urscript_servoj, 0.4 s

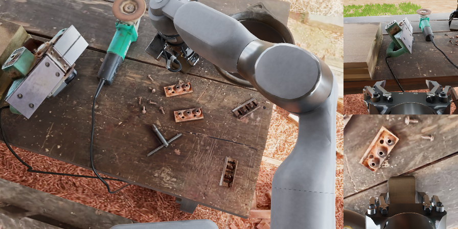R joints -138 -81 82 55 14 6 -67, 664 -107 13, 19 -18 -97, 67 74 -1, 60. L joints 136 -50 -110 -123 -55 31 49, 300 442 145, 75 -31 -59, -40 -92 -1, 88. Camera 112 -33 861, 40 -2 -92, -6 -100 0
servoj([-2.4043, -1.4099, 1.4366, 0.9642, 0.2370, 0.1046, -1.1754]) # right
rq_move(81) # right
servoj([2.3718, -0.8700, -1.9197, -2.1474, -0.9521, 0.5457, 0.8487]) # left
rq_move(0) # left

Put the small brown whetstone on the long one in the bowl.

servoj([-2.1098, -1.3900, 1.3616, 0.9575, 0.4544, 0.2866, -1.3323]) # right
rq_move(122) # right
